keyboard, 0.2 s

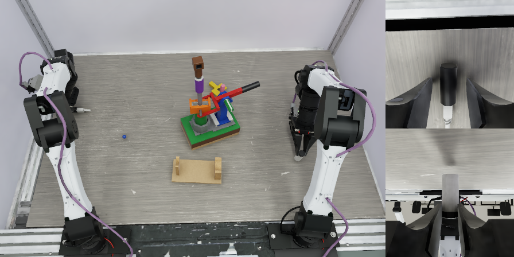R 344 900 444, -7 83 -55, 99 1 -11, 20. L -469 940 644, -50 86 1, 2 1 100, 43. Camera 959, -1 86 51, 100 1 0

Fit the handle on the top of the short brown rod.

R> s1 x13 L> x34
